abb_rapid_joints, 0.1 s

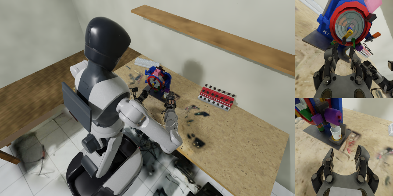R joints -56 -35 26 -87 -37 -1 -11, 495 -189 91, 77 55 -32, 58 -82 0, 69. L joints 83 -90 -38 -76 26 22 57, 421 27 131, 99 10 2, 6 -72 70, 31. Camera -269 -590 1164, 47 43 -77, 67 -74 0
T_ROB_R: MoveAbsJ [-56.0,-35.0,25.6,-87.3,-36.6,-0.7,-11.4], vmax, fine, tool0;
T_ROB_R: g_MoveTo 69.3;
T_ROB_L: MoveAbsJ [83.1,-90.2,-38.0,-75.6,26.4,22.1,57.5], vmax, fine, tool0;
T_ROB_L: g_MoveTo 30.9;

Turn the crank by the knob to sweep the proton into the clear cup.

T_ROB_R: g_MoveTo 69.5;
T_ROB_L: MoveAbsJ [83.0,-89.8,-36.9,-75.8,25.7,22.5,58.4], vmax, fine, tool0;
T_ROB_L: g_MoveTo 32.1;
